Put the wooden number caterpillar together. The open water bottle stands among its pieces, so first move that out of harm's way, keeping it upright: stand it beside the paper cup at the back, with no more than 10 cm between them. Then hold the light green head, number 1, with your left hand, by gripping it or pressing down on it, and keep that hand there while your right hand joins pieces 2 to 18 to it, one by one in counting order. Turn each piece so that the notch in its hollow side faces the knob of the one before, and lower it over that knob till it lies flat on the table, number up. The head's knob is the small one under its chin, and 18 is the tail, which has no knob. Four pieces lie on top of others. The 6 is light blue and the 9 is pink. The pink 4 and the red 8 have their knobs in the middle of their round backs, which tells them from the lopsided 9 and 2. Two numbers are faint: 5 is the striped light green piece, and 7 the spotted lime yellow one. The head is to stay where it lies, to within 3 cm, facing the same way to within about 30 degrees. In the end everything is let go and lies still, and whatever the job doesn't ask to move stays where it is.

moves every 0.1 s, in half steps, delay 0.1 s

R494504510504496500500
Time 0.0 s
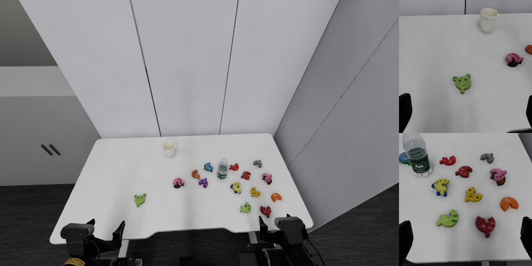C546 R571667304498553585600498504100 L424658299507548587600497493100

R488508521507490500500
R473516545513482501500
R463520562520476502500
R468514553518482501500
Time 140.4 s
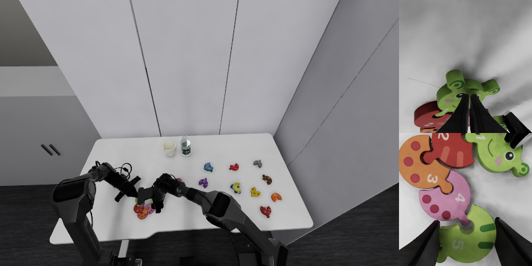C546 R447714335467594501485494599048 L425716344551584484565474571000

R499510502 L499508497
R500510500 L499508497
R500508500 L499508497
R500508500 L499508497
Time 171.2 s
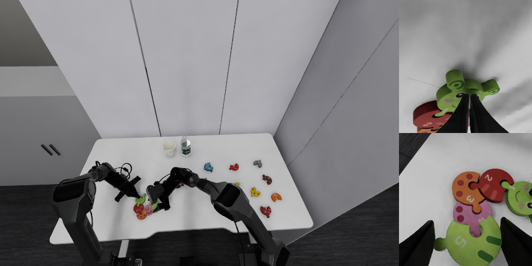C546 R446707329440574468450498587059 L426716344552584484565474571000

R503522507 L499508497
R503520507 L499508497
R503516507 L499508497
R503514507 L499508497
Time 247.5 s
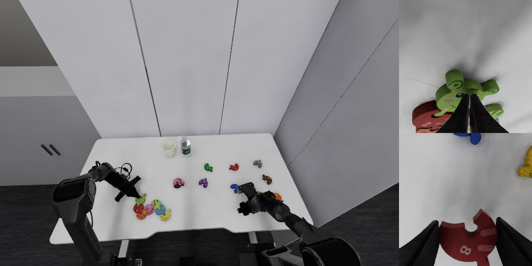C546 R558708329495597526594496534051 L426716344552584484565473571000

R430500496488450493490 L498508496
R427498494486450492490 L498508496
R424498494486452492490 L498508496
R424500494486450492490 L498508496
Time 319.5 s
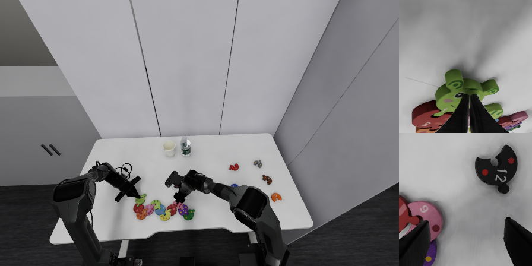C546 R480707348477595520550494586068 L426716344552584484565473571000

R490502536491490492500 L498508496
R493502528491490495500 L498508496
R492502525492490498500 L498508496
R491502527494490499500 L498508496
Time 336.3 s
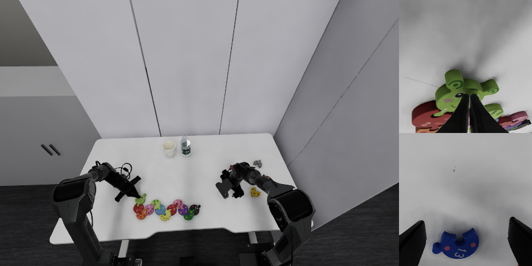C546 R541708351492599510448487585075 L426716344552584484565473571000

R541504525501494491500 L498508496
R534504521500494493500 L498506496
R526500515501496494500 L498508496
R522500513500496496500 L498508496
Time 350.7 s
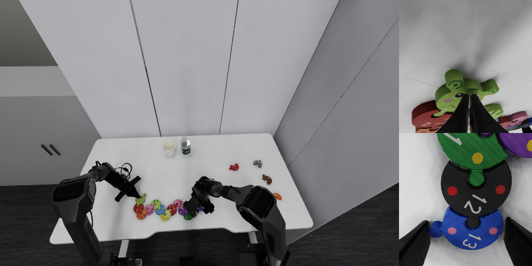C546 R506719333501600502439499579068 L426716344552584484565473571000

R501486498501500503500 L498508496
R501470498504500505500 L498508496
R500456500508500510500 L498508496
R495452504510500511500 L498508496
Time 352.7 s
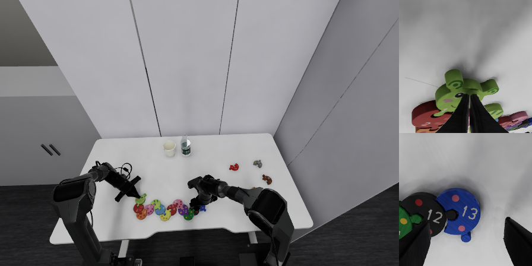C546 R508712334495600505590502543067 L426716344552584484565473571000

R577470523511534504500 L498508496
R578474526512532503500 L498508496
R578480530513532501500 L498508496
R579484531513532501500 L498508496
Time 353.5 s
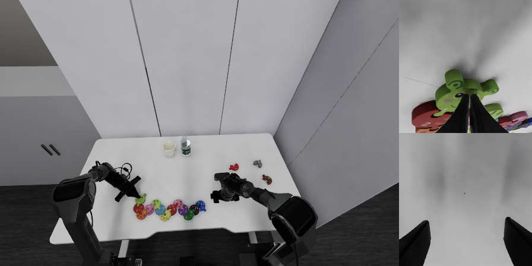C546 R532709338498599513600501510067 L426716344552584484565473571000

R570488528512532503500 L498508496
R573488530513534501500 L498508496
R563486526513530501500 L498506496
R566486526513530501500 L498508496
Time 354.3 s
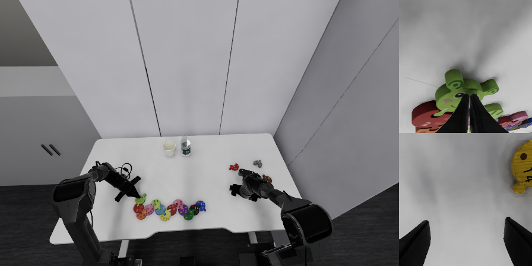C546 R557709344503598521596503471067 L426716344552584484565473571000

R563494526510528499500 L498508496
R556496524508524498500 L498508496
R546500521505520499500 L498508496
R541504517505518499500 L498508496
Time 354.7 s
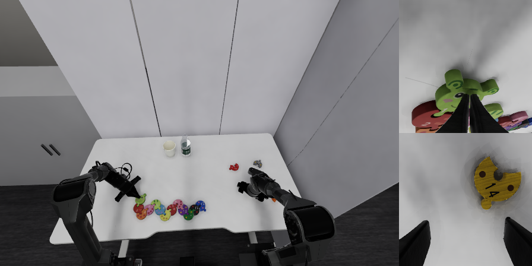C546 R567709346506597523590504456067 L426716344552584484565473571000

R534504518504516498500 L498506496
R527502516504512498500 L498506496
R520500514504508498500 L498508496
R519496516504506498500 L498508496
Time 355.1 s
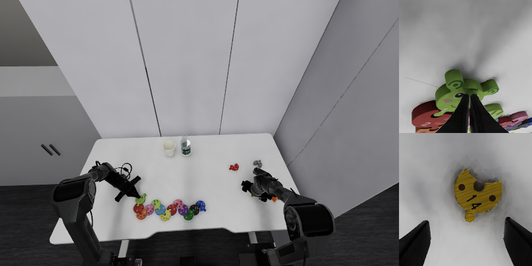C546 R572711347509597523586504449067 L426716344552584484565473571000

R519496516504506498500 L498508496
R521498515504506498500 L498508496
R520498517504508498500 L498508496
R518496517504506498500 L498508496
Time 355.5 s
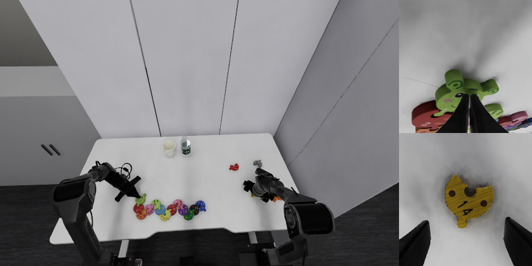C546 R574712347510597522584504446067 L426716344552584484565473571000

R511494516505504499500 L498508496
R506492517 L498506496
R503490518 L498508496
R504490516 L498508496
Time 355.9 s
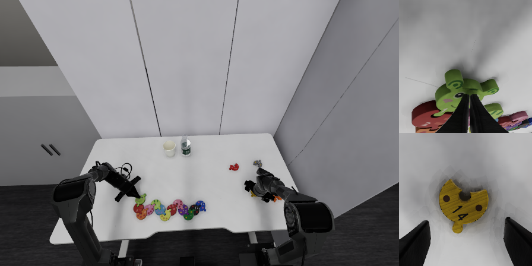C546 R576712347510597522583504444067 L426716344552584484565473571000

R505490515 L498508496
R503492514 L498508496
R503494511 L498508496
R500496507 L498508496
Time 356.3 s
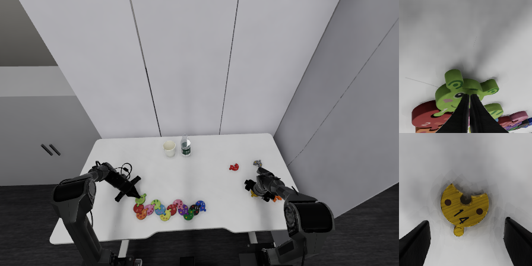C546 R576711348511597523583504444067 L426716344552584484565473571000

R500498504 L498506496
L498508496
L498508496
L498508496
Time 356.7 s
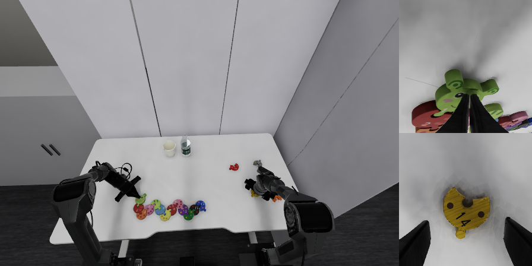C546 R576711349511596524583505444067 L426716344552584484565473571000

L498508496
R507508511497504501495 L498508496
R516516524496510500495 L498508496
R516530524491512499500 L498506496
R512538514488510500500 L498506496
R508532502488506500500 L498508496
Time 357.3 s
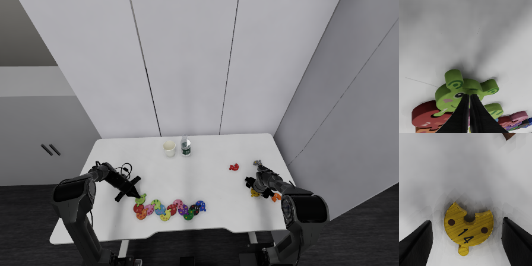C546 R578714353512597521580503440063 L426716344552584484565473571000

R504522498491504499500 L498508496
R502514497493502500500 L498508496
R503508495 L498508496
R501504494 L498508496
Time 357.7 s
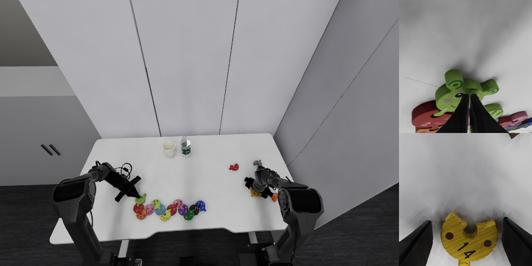C546 R579718354512598517579501439063 L426716344552584484565473571000

R501502494 L498506496
R500502493 L498508496
R500502493497500501492 L498508496
R500502493497500501492 L498508496
R500502493497500501485 L498508496
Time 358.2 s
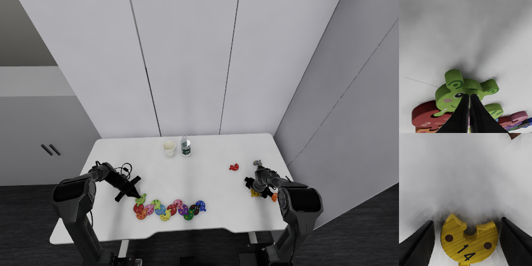C546 R579718354512598517579501438060 L426716344552584484565473571000

R500500493497500501485 L498508496
R500500496498500499485 L498508496
R500500496500500500485 L498508496
R499500497500500500492 L498508496
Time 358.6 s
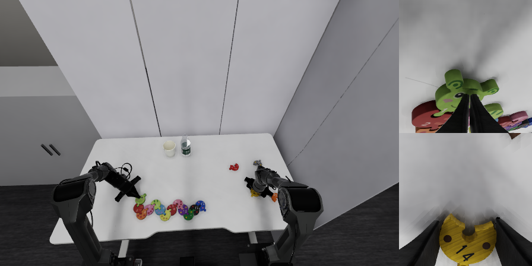C546 R579718354512598517579501438049 L426716344552584484565473571000

R499500497500500500492 L498508496
R499492497503500499492 L498508496
R501484498 L498508496
R501470498509500501490 L498508496
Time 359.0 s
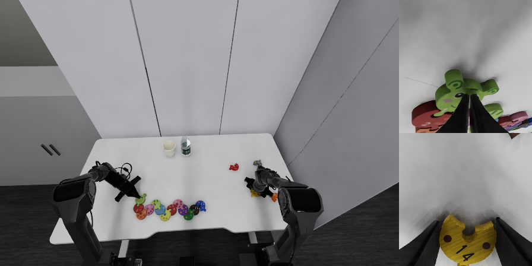C546 R579718354512598517579501438049 L426716344552584484565473571000

R500460500513500501490 L498506496
R500470500512500500490 L498508496
R500484500 L498508496
R499494497 L498508496
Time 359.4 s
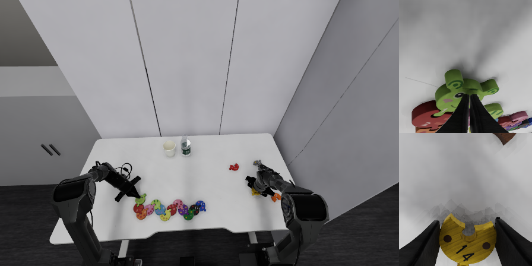C546 R579713354512597521579504438049 L426716344552584484565473571000

R499496497 L498508496
R500496500 L498508496
L498508496
L498508496
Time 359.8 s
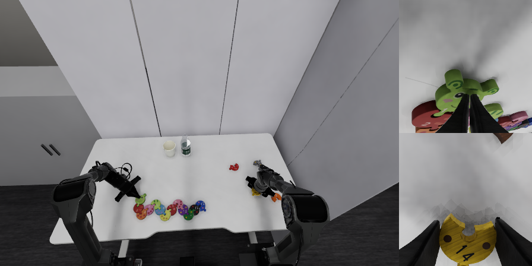C546 R579713353512597522579504438049 L426716344552584484565473571000

L498508496
L498506496
L498506496
R490496497500494500490 L498508496
R482492494500488500490 L498508496
R465488488500476500490 L498508496
R451484485498466499490 L498508496
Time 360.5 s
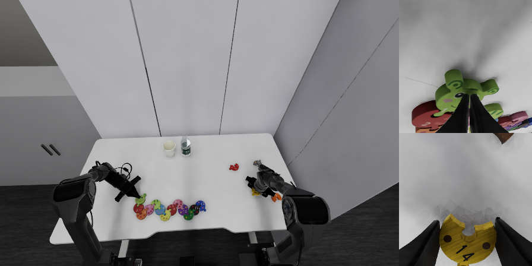C546 R578712353512597523580504441049 L426716344552584484565473571000

R435484480497458498490 L498506496
R428486476497454498490 L498508496
R425492474494452499490 L498508496
R428498473492450498490 L498508496
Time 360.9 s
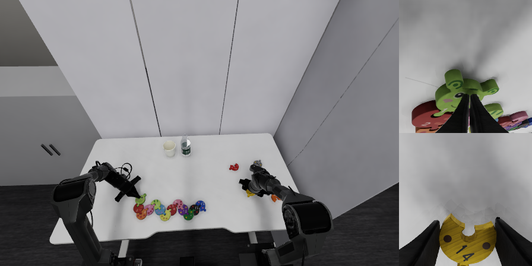C546 R568709350508596525592503461049 L426716344552584484565473571000

R428500473492450498490 L498508496
R428502473492448498490 L498508496
R428502473492450498490 L498508496
R429502471494450499490 L498506496
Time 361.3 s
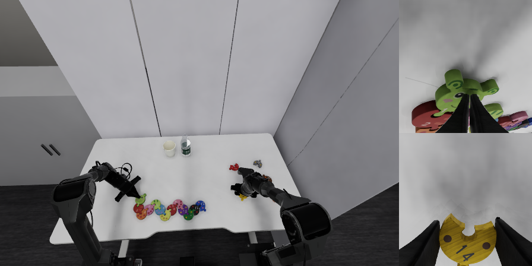C546 R558709347503597524599500484049 L426716344552584484565473571000

R429500471494450499490 L498506496
R428500473494450499490 L498508496
R428500473494448499490 L498508496
R426498476494448499490 L498508496
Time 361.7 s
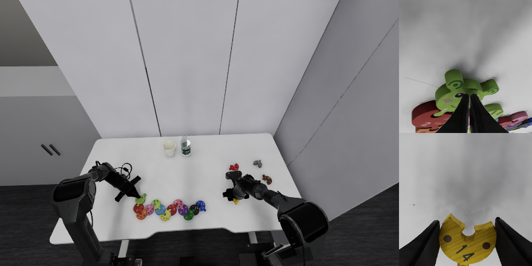C546 R547709342499598521599499513049 L426716344552584484565473571000

R423498480496450500490 L498508496
R423498480496450500490 L498508496
R422502479496450500490 L498508496
R423502477494448499490 L498508496
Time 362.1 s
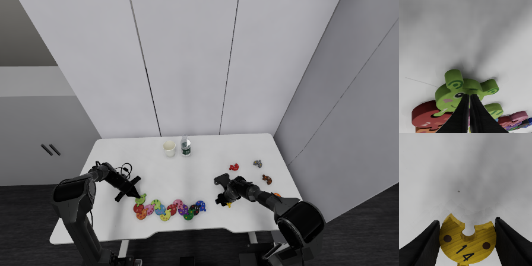C546 R536709338494598518592498540049 L426716344552584484565473571000

R421502476496448500490 L498508496
R419502475496450500490 L498506496
R423502477496452500490 L498506496
R431504480496458500490 L498508496
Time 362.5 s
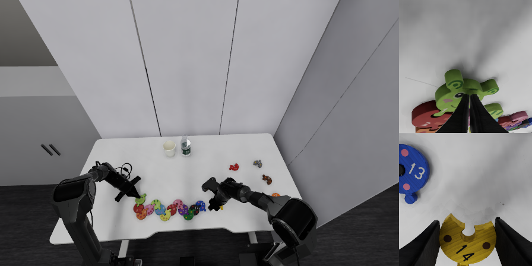C546 R522709334490599514574498567049 L426716344552584484565473571000

R440504483497464501490 L498508496
R451504485497472501490 L498508496
R458502489497478501490 L498508496
R464502490497482501490 L498508496
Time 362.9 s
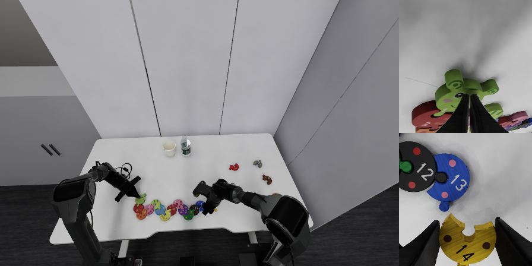C546 R515709331488599511561499579049 L426716344552584484565473571000

R472502493497486501490 L498506496
R478508494497492501490 L498506496
R482514494 L498508496
R485516494 L498508496
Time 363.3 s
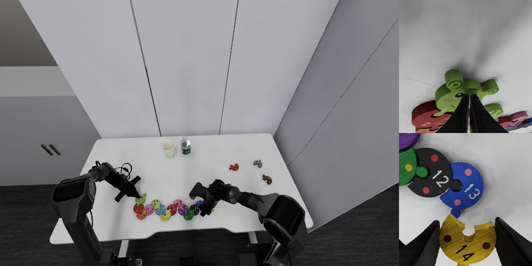C546 R511709330487599510555499583049 L426716344552584484565473571000

R487514495 L498508496
R486512496 L498508496
R488514497 L498508496
R489512496 L498508496
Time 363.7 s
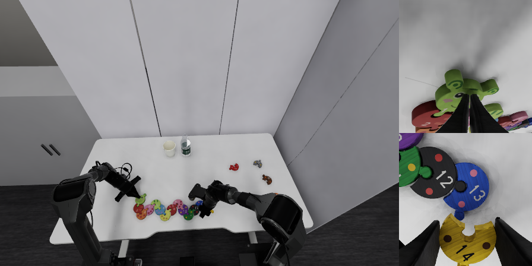C546 R510711329488599509554499584049 L426716344552584484565473571000

R490510497 L498506496
R492508498 L498506496
R492508498 L498508496
R492508498 L498508496
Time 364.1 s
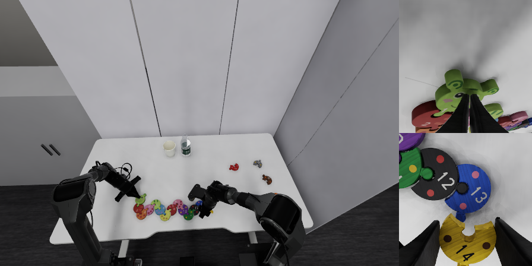C546 R510711329488599509554499584049 L426716344552584484565473571000

R494506499 L498508496
R496504500 L498508496
L498508496
L498508496
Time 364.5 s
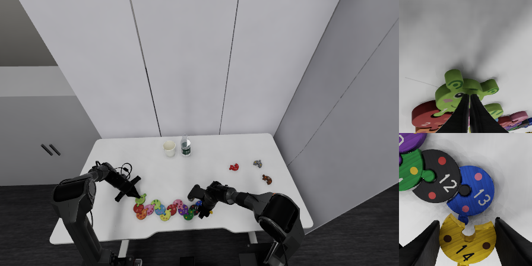C546 R509712329487599508554500584049 L426716344552584484565473571000

L498506496
L498506496
R498500499 L498508496
R498500496 L498508496
R496502495 L498508496
R496506495 L498508496
R498508496 L498508496
